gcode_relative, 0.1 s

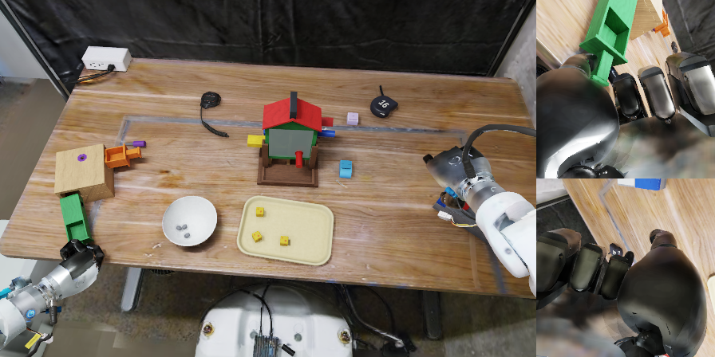R 438 -325 239, 28 -22 -93, -96 -15 -26, 35, tips 3 -135 244, 3 -180 244, 13 -139 144, 30 -147 140, 45 -146 122. L 338 490 29, 80 40 -45, 46 -89 2, 14, tips -36 147 235, -38 170 235, -17 145 149, 0 151 138, 18 158 128. Camera 38 19 900, 52 2 -86, 4 -100 0

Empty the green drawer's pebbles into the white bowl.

T1 G91 G1 X0.0 Y0.0 Z0.0 A0.0 B0.0 C0.0 S36.0
T2 G91 G1 X1.1 Y-0.6 Z-1.1 A0.0 B0.0 C0.0 S0.5
